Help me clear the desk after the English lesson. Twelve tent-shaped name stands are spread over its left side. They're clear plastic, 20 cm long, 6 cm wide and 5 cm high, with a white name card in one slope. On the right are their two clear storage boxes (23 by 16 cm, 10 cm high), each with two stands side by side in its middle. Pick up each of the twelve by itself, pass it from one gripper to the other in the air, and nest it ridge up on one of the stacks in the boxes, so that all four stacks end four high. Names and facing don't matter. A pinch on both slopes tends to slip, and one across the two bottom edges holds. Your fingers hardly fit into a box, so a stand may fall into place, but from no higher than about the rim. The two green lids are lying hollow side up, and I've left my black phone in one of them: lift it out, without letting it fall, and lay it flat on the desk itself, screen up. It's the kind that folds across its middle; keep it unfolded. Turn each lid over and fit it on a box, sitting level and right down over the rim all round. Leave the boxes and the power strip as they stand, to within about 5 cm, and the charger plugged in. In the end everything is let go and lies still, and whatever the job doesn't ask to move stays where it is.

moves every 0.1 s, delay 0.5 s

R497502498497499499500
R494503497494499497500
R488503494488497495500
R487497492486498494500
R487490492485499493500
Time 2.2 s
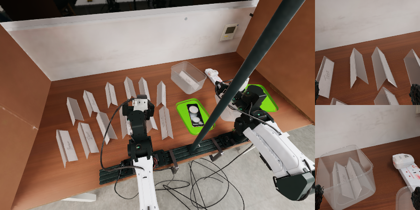C553 R589623382481509598596521517090 L476622350487510599598517511090

R487489492485500493500
R488490493484501493500
R488491494483502493500
R488490496483502493500
R486491496484501494500
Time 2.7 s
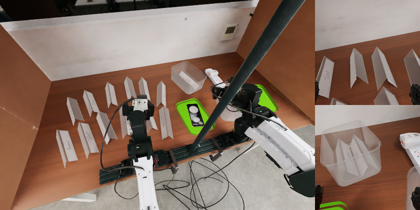C553 R583630378475530592596518520090 L476622350487510599598517511090

R484491496484501495500
R482492496483500495500
R480492496483500495500
R478493495482498496500
R476494494482497497500
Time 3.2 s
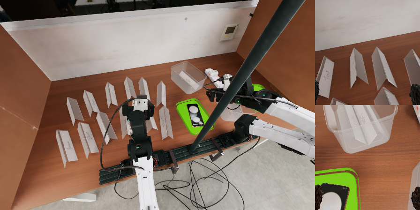C553 R577633372478562575597509521090 L476622350487510599598517511090

R474496493481497497500
R472496492481496497500
R471497492480496497500
R473498492481497497500
R474498493483497498500
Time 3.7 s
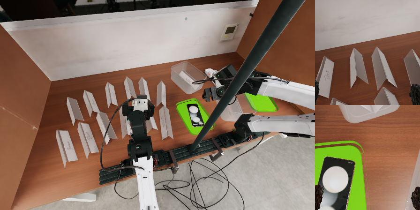C553 R572636368488585551598501522090 L476622350487510599598517511090

R477497495486497499500
R482495498492498501500
R484495498494498502500
R485495498494498501500
R485496498493498500500
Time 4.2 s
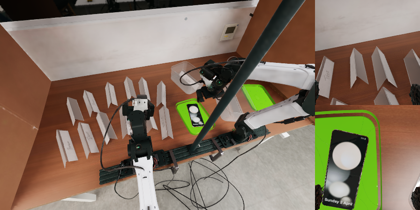C553 R565639364497598522596497527090 L476622350487510599598517511090

R484497498493498499500
R484497498493498499500
R485497499495498500500
R488496500497499501500
R491495501
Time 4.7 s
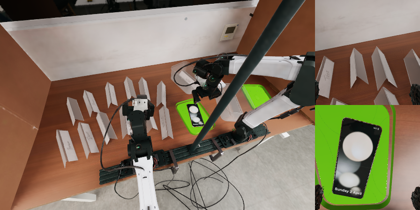C553 R560640362500600508596498529090 L476622350487510599598517511090

R492494503
R493494503
R493495503
R493495503
R494496502
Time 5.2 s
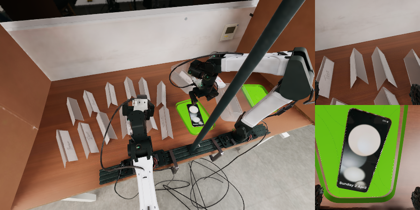C553 R558641360503600500595497531090 L476622350487510599598517511090

R497498501
hold
hold
hold
R499508498500503500500
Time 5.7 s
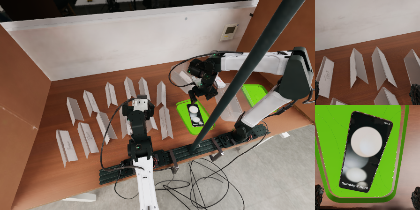C553 R556640361502600500595498531090 L476622350487510599598517511090

R499516496500507500500
R501530491500512500500
R505543486498516499500
R508542485497516497500
R508539487497515497500
R506536490498512498500
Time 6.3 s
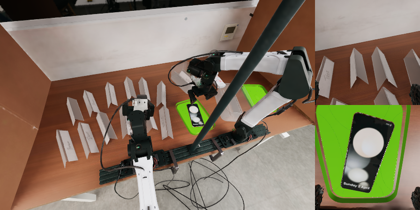C553 R555639361501600501595499530090 L476622350487510599598517511090

R507533490499510498500
R508528491499508498500
R508523492499505497500
R508520494499503497500
R508519495499502498500
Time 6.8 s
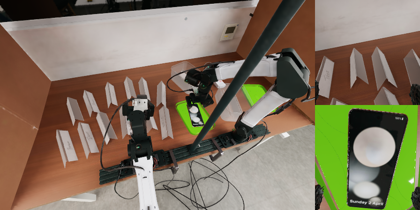C553 R554653359499600500599501514090 L476622350487510599598517511090

R509517496
R509516495
R509516496
R509516496
R509514495
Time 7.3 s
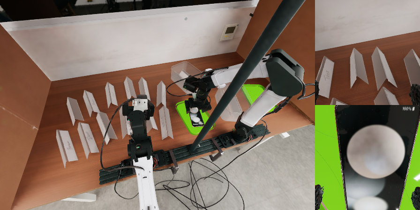C553 R553661357500600500600500507090 L476622350487510599598517511090

R509510496
R508508496
R508507496
R508507496
R508507496
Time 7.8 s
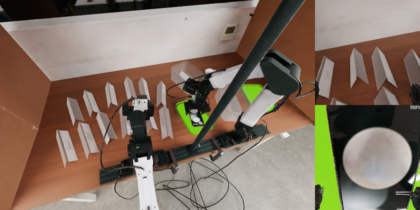C553 R553665357499600500600501506090 L476622350487510599598517511090

R507505497
R506505498
R506505498
R506504498
R506504497
R505505497
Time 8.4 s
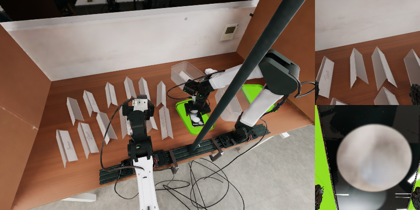C553 R554666357500600500600500506090 L476622350487510599598517511090

R506505498
R506505498
R506504498
R506504497
R506504497
R506505497499500498494
R506505498499500498494
R505504498499500499488
R504504498499500499488
R503504497499499499488
R503504497499499499488
R503504497499500499489
R504504497498500499494
R503504497498500499494
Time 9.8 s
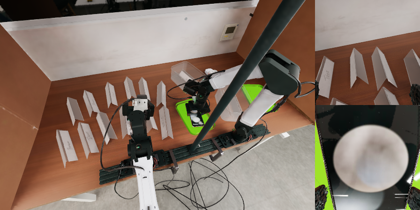C553 R555666357501600500600499506078 L476622350487510599598517511090

R503496497499500499494
R503488497499500499504
R503475498
R501463499
R498446512503500504500
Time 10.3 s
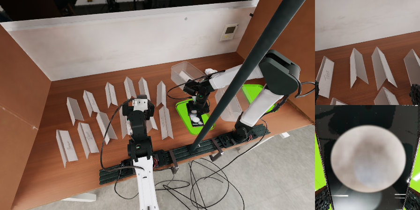C553 R555666357501600501600499506072 L476622350487510599598517511090

R496433526506501508500
R509434540507502509500
R522441548507502508500
R532447551506500506500
R535447551506498505500
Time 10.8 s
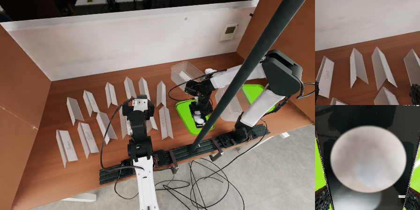C553 R560662353508599494600492506072 L476622350487510599598517511090

R530452546507496505500
R526458540506495504500
R524465534505495502500
R518473526504496502500
R519475527504497502500
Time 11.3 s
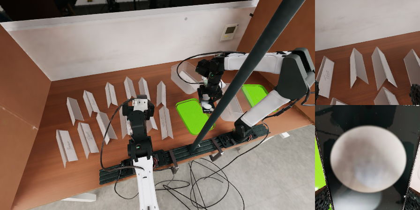C553 R570643366504600494600495496072 L476622350487510599598517511090

R524476529504498501500
R528476535504499501500
R522478528504498501500
R523482528504498501500
R526484530504498501500
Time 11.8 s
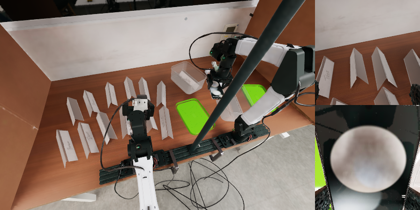C553 R581632379502600496600498495072 L476622350487510599598517511090

R531485534505499501500
R524486527504498500500
R524486526504498500500
R527486529504499500500
R533486534504500500500
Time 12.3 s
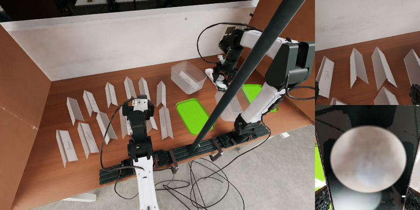C553 R591628390501600496600499493072 L476622350487510599598517511090

R526487527504499500500
R526487527504498500500
R528486529504499500500
R533486534505500499500
R527488526504500499500
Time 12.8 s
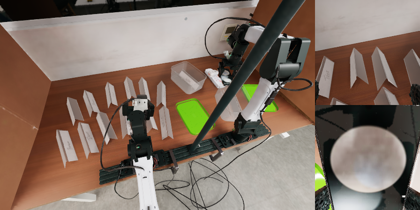C553 R602628401500600496600499490072 L476622350487510599598517511090

R527489525504499499500
R529489527504500499500
R534491533504501499500
R528492525504500499500
R525500523504500499500
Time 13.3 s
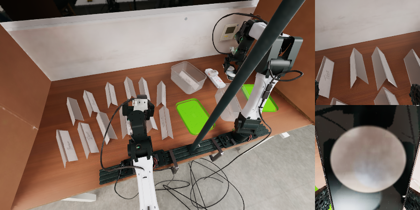C553 R613628412500600496599499488072 L476622350487510599598517511090

R524505521504500499500
R527511524504501499500
R523508518503501499500
R520512516503501499500
R519515517504501499500
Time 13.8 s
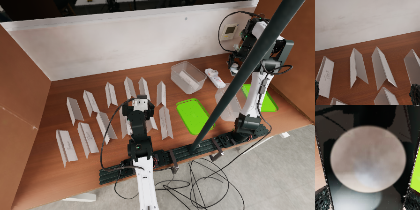C553 R624630422500600496599500485072 L476622350487510599598517511090

R520519519504501498500
R518515515504501499500
R517512514504501499500
R515506513505500498500
R514505513504500498500
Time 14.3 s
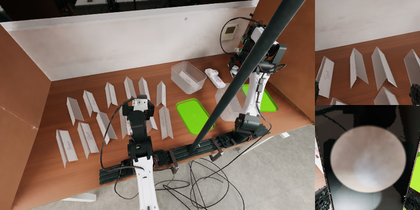C553 R631639429499600495599500483072 L476622350487510599598517511090

R513504511504500499500
R512501510504500499500
R512498510504501498500
R511496510505500498500
R511495510505500498500
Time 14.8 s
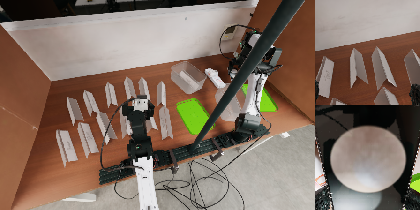C553 R636650433499600495598500481072 L476622350487510599598517511090

R511495509504500498500
R511497508503501499500
R510496507503500499500
R509492506504500499500
R508488505504500498500
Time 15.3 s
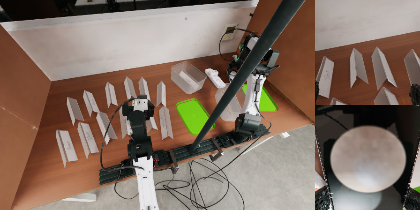C553 R638655435499600495598500481072 L476622350487510599598517511090

R507486504504500498500
R506486504504500499500
R506486504504500499500
R506486504504500499500
R504487504503500499500
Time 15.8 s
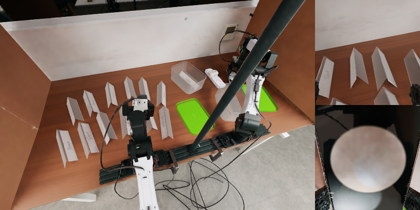C553 R639659436499600495598500480072 L476622350487510599598517511090

R502489503
R500493502
hold
hold
hold
hold
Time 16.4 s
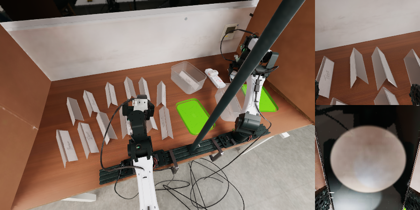C553 R641656438500600498598500480072 L476622350487510599598517511090

hold
hold
R499507501
R498515503
R496523502
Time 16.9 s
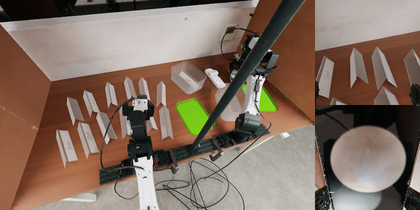C553 R641655438500600499598499480072 L476622350487510599598517511090

R495529503
R494528501
R494527501
R494524500
R494522499
R494519499
R494515498
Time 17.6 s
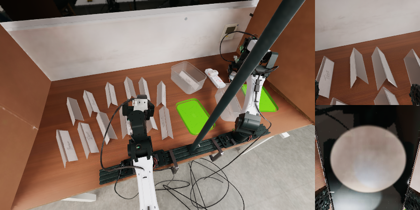C553 R641661439500600499598499480072 L476622350487510599598517511090

R494513499498500500514
R494513499498500500514
R494513499498500500510
R493513498
R494511498
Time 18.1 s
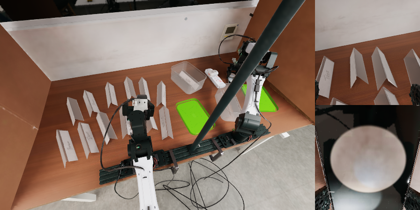C553 R642665439501600500598499480072 L476622350487510599598517511090

R496508498
R499496499 L503503501497500499500
R500486499 L506505503493500499500
R497471497502500500505 L510508504489499498500
R495461498505500499505 L510503504488497498500
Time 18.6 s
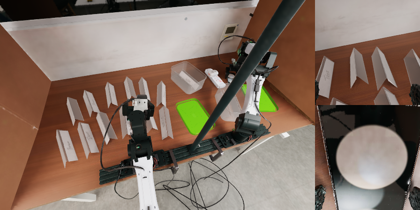C553 R641666439500600499598499480085 L476622350487510599598517511090

R492453494506501499500 L507496504490495497500
R490441492510501498500 L504495505490494497500
R488437490512501497500 L504496505490493496500
R487439489512501497500 L506496505489494496500
R490454492509500498500 L504493505494495496500
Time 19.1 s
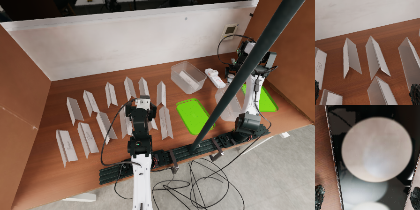C553 R639665438500600497598500480088 L480628351491522597598518506090

R487460489509501498500 L504492506494495496500
R485463484509501498500 L507493506493495496500
R481457479510501498500 L510495508490496496500
R486459486510501498500 L507492507494496496500
R484463484510501498500 L507493507494496495500
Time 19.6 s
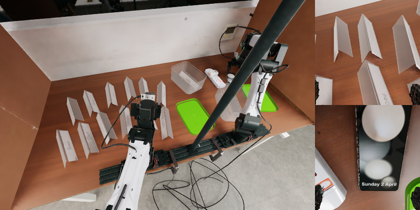C553 R635648433502600505598499479089 L485633353489542590598517504090

R481470479510501498500 L510493508493496495500
R476471472509501498500 L512496509491497495500
R482471480508501498500 L510493508494497496500
R483471480509502498500 L510493508494497495500
R482475477509503497500 L512494509492497495500
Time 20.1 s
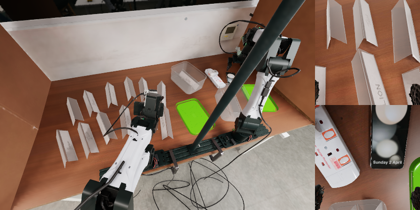C553 R628637427504599514598499479089 L488636354488557581599516504090

R478475470509502497500 L515495511491497494500
R484476479509502497500 L513495509494498495500
R485476479509503497500 L514495509494498494500
R484479476509503497500 L516497509492498494500
R479477471509503497500 L519499510490499493500
